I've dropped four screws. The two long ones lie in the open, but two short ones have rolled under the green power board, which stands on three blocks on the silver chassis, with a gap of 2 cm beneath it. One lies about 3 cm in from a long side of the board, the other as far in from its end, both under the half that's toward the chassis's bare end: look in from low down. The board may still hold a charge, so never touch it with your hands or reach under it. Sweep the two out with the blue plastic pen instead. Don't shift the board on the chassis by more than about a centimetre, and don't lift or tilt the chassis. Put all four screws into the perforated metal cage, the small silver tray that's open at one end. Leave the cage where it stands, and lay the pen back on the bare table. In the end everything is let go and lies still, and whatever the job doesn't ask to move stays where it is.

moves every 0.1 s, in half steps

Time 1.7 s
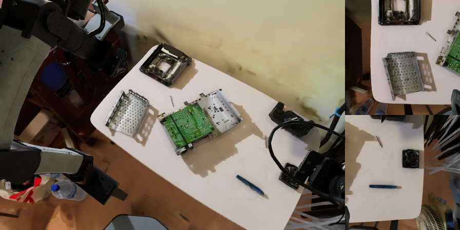C564 R582623274524589538585499447098 L461624352525590536584499445098

L518524502494490502460
L536548506488482502460
L537548508490480501460
L536552511488472502465
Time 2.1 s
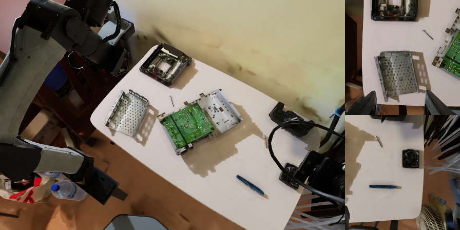C564 R582623274524589538585499447098 L466630351523592532585497448047

L538554512488466502477
L544560512486464503493
L545568514484462503500
L547566513486460503500
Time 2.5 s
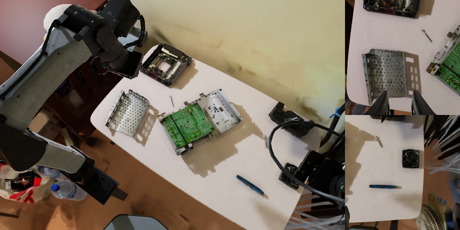C564 R582623274524589538585499447098 L474642353516595526592495461024

L547564513486460503500
L546564511486460503500
L547566513486460503500
L546566511486462503500
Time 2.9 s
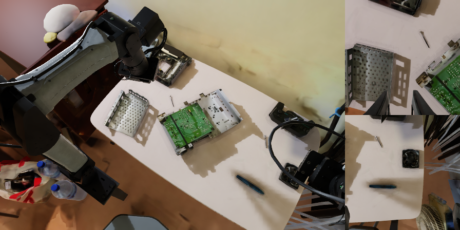C564 R582623274524589538585499447098 L482653354510598519597495477024

L549566513486462503500
L551566512488462502500
L553562513488464502500
L556558514490464501500
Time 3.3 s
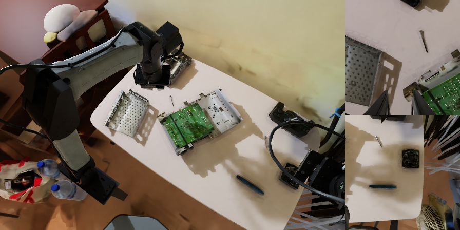C564 R582623274524589538585499447098 L489667354502599510600498494024

L560554519491464499500
L562548521493464498500
L555550519494466496500
L550550516494470496500
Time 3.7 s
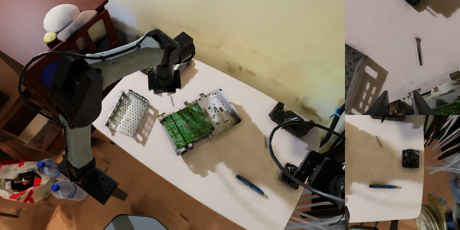C564 R582623274524589538585499447098 L495678356497600504600502510024

L542544511494474494500
L537530510497480492500
L532522508499484492500
L526518508500488494500
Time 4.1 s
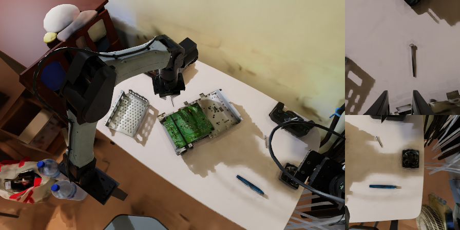C564 R582623274524589538585499447098 L498685357498600501598502519024

L521522505499490496500
L518522502497492497500
L517520500497494497500
L515520501497494497500
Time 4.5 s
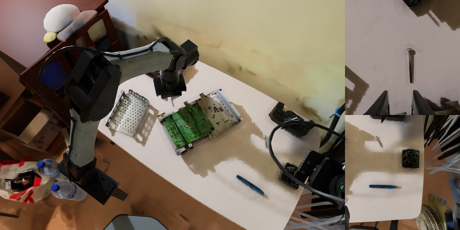C564 R582623274524589538585499447098 L499688357498600500597502522024

L515520501497494497500
L513522500497494499500
L510518499497494499500
L510512499
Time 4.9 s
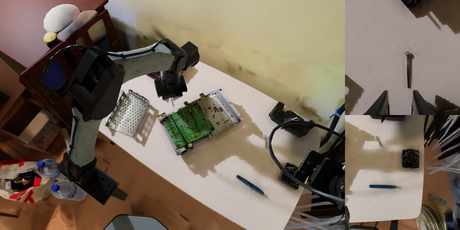C564 R582623274524589538585499447098 L500690357498600499597502524024

L508508497
L508508499
L508508499
L508508499
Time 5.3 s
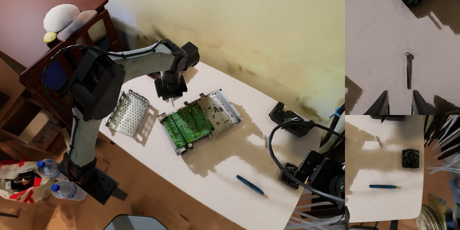C564 R582623274524589538585499447098 L500690357498600498597503525024

L508506497
L506502498
L506498498
hold
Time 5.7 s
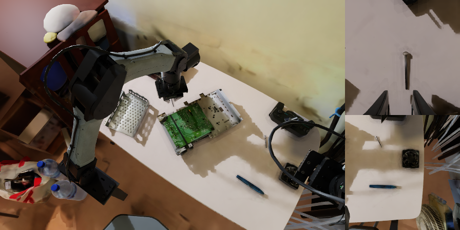C564 R582623274524589538585499447098 L501691357498600498597502526024

hold
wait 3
L502510506
L505518509
L505524507
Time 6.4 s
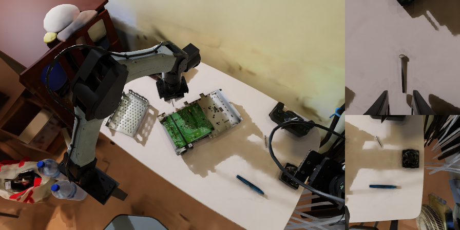C564 R582623274524589538585499447098 L502693358499600498597502526024

L502520506
L499516504
L496516501
L496518499
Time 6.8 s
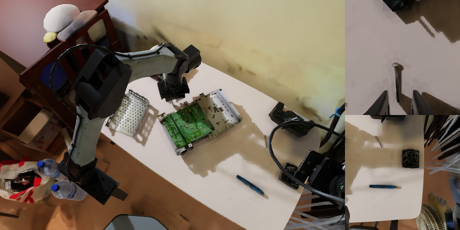C564 R582623274524589538585499447098 L503695359500600499597501526024

L492522496
L490524495
L489518493
L489512493
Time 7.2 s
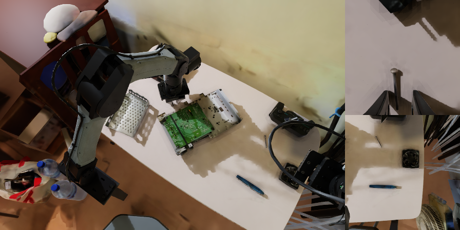C564 R582623274524589538585499447098 L503697359499600499597501526024

L490508495
L492508494
L492506496
L492506494
L492506496
L493504498
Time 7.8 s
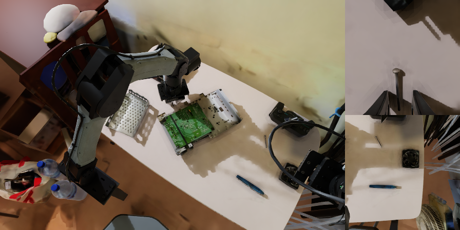C564 R582623274524589538585499447098 L502698358499600499597501526024

L493504498498502501476
L493504498498502501476
L492504496499502503494
L492504496
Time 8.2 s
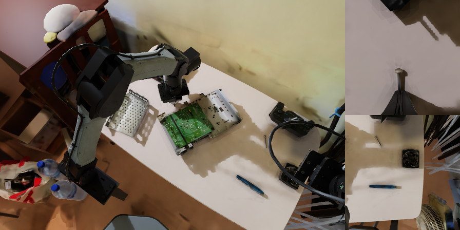C564 R582624274524589538585499447098 L503698359500600499597500525003

L490504497
L490504497
L490504497
L490504497
L490504497
L490504497
L490504497
L490504497
L490504497
L490504497
L490470497
L490436497
L482400502
L486366520509500490498
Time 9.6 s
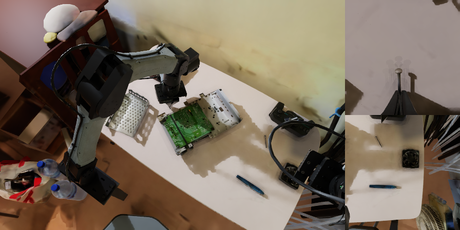C564 R582624274524589537585499447098 L499695355493599492596509525003

L470374523516500486498
L449398524518500485498
L448434516511500490498
L433464502507502495498
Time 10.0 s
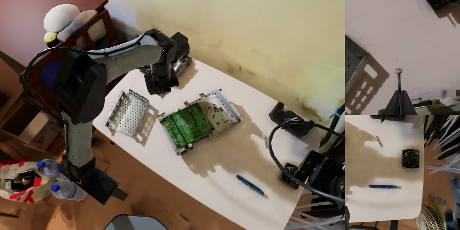C564 R582624274524589537585499447098 L491681356498600496596503526003

L423478497504504499498
L432474499505504496498
L434470506511504494498
L429472504511504494498
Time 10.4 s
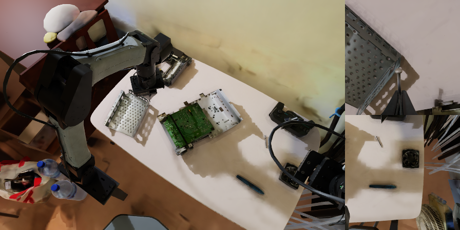C564 R582624274524589537585499447098 L479681354497600494596504526003

L436474504509504495498
L434484506509504495498
L431498503509506495498
L441498500508506497498
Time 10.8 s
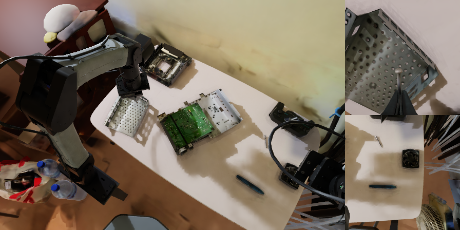C564 R582624274524589537585499447098 L468683353498600495596503527003

L458512502508506497498
L475520509509506497498
L476526504506504498498
L482514504
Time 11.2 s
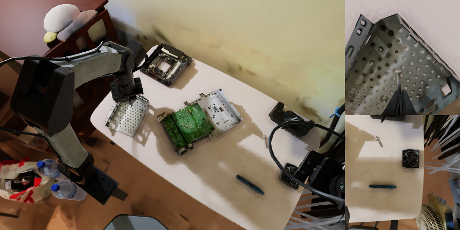C564 R582624274524589537585499447098 L464689353499600496597502525003

L489512506
L494512508
L494514506
L494514506
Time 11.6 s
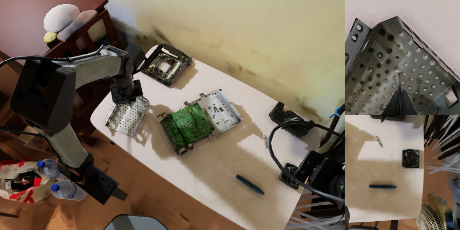C564 R582624274524589537585499447098 L463691353500600497597501524003

L493514505
L493514505
L494514506
L494514506
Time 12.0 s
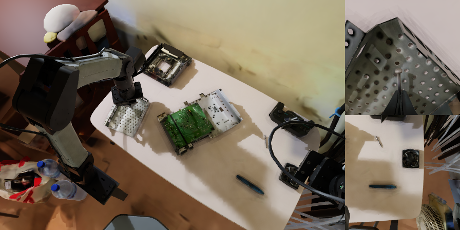C564 R582624274524589537585499447098 L463695353500600497597501524003

L494508506
L493502505
L494496506502498499517
L494496508502498499517
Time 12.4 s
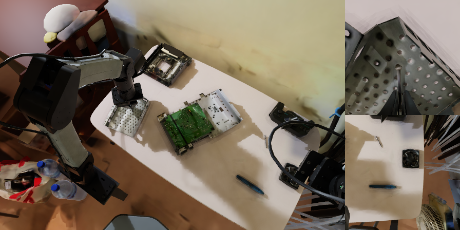C564 R582624274524589537585499447098 L463696353499600497597501524013

L494496508502500499511
L496496508
L498496507
L500496506
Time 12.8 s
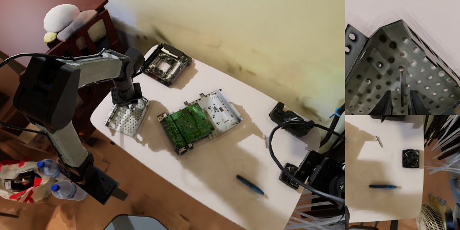C564 R582624274524589537585499447098 L462696353499600497597501525018

L500496506
L499496504
L501496504
L501496504
L501496504
L501496504
L501496504
L501496504
L501496504
L501496504
L501496504
L501496504
L501496504
L501496504
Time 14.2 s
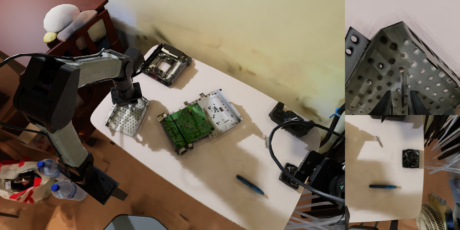C564 R582624274524589537585499447098 L462696353500600497597501524018

L501498504
hold
hold
L500464500
L500430500
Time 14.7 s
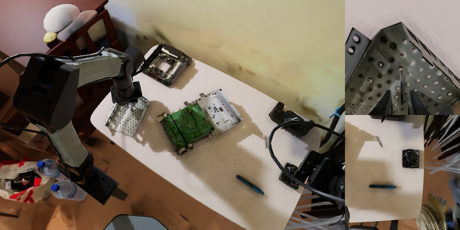C564 R582624274524589537585499447098 L462694353499600497597501524018

L488394502506498500500
L476376504510498499500
L444386498513500500500
L420402494516502503500
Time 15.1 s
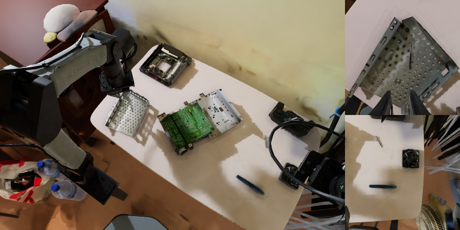C564 R582624274524589537585499447098 L457674353500600500596500527018

L411430489515504505500
L416446489513506506500
L421458487508508506500
L445474488504508505500
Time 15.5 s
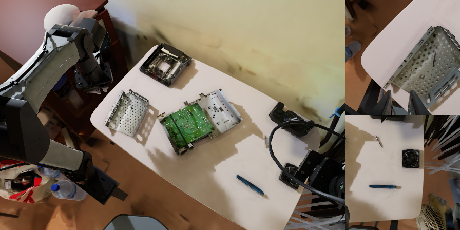C564 R582624274524589537585499447098 L443664351499600507596499528018

L447472489506508506500
L440468487506508506500
L425460486508506506500
L448468491508508504500
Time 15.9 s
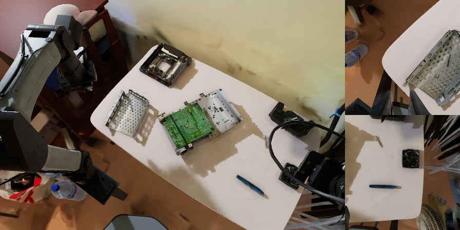C564 R582624274524589537585499447098 L433659350498599511596499528018

L450470490506508504500
L447470487506508504500
L440466487506506504500
L452468489507508502500
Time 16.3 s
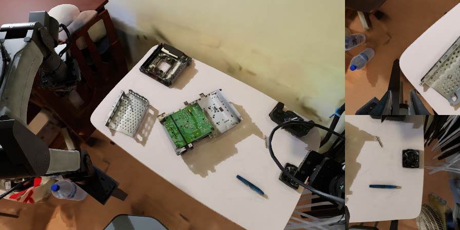C564 R582624274524589537585499447098 L423654348496599514596500529018

L463476492505510502500
L471482491503510501500
L478484493502508499500
L483486493502506499500
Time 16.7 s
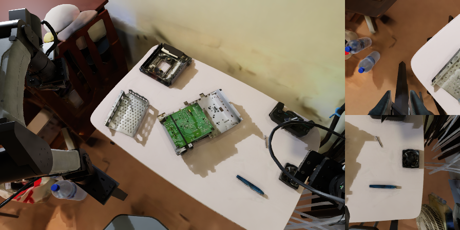C564 R582624274524589537585499447098 L416651347494599516596502527018

L490488495503506497500
L492488494503506497500
L494488496503504497500
L494488496
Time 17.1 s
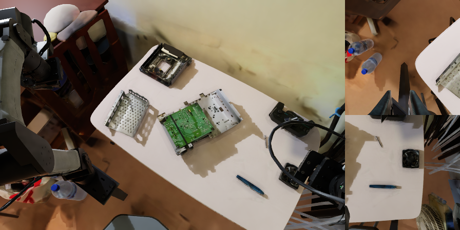C564 R582624274524589537585499447098 L413649347494598517596502526018

L494490496
L499494498
L506498498
L508500499
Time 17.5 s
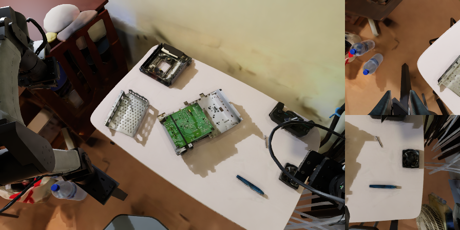C564 R582624274524589537585499447098 L412648346493598518597502526018

L508500499
L508500497
L508500499
L506500500
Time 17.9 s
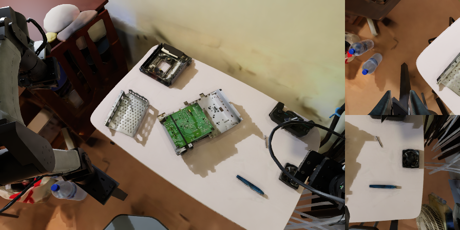C564 R582624274524589537585499447098 L413648346495598518597501526018

L504500501
hold
hold
hold
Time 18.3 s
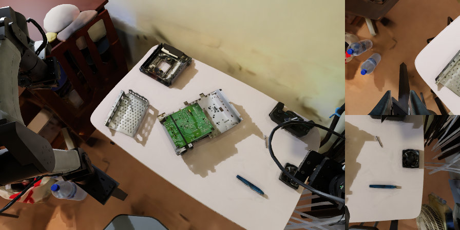C564 R582624274524589537585499447098 L413648346496598518597500525018

hold
R496520501500488500460
R494538502500474500460
R487556507502458499460
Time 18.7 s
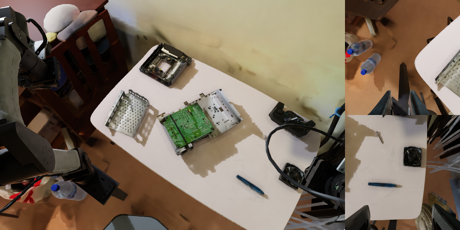C564 R582629275521591537588499452053 L413648346496598518597500525018

R483556506506448498477
R479556505508442499489
R477558508508440499500
R478558510510438499500
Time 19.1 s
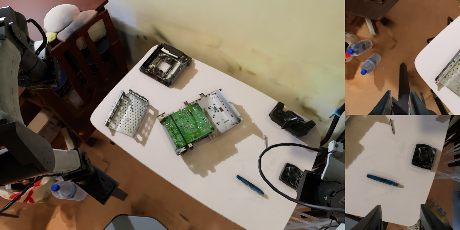C564 R580640274511591540596501471036 L413648346496598518597500525018

R477558512509436497500
R479558512511436496500
R479560512511436496500
R481564511510436499500
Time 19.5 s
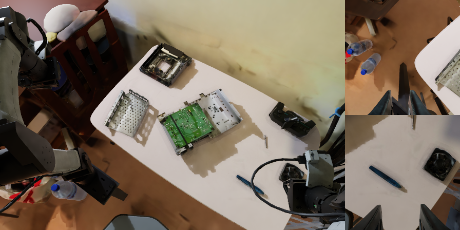C564 R577653275496590543600502503036 L413648346496598518597500525018

R481566513509436501500
R483566512511436500500
R483566512512438498500
R483566512512438498500
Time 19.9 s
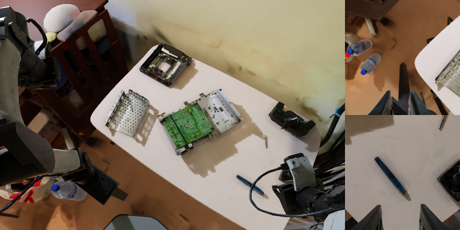C564 R575665276482589541595504532036 L413648346496598518597500525018

R482566510511438500500
R484568510511438500500
R484564510513440500500
R486542509512456498500
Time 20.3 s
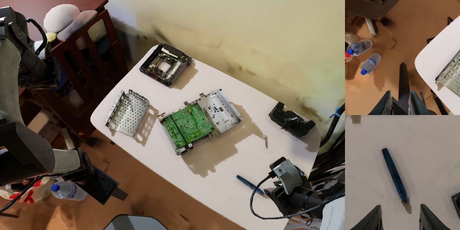C564 R573677276470589535582506557036 L413648346496598518597500525018

R486536509512460498500
R488532508511464500500
R488536508509464501500
R486530509509470501500
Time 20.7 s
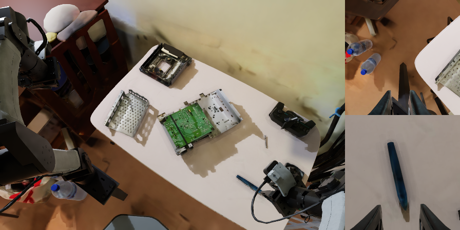C564 R573683276464588531572504569036 L413648346496598518597500525018

R488524508509474501500
R488520508507478502500
R488520508507480502500
R488518508507480502500
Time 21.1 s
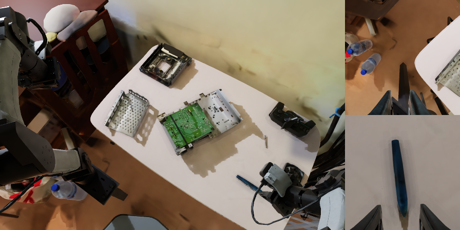C564 R572687276461588529565503576036 L413648346496598518597500525018

R490518508505482502500
R490518508505482502500
R492512507506486500500
R494506508506490500500
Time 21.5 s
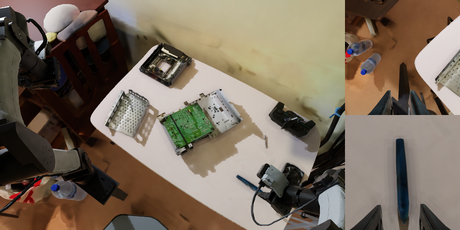C564 R571689277459587527560503580036 L413648346496598518597500525018

R494502506504492501500
R494502506504494501500
R494502506504494501500
R493502505
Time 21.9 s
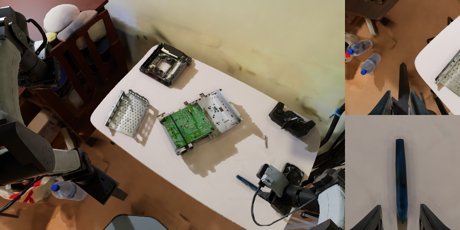C564 R571689277459587527559502581036 L413648346496598518597500525018

R493500505
R495500504
R497500503
hold
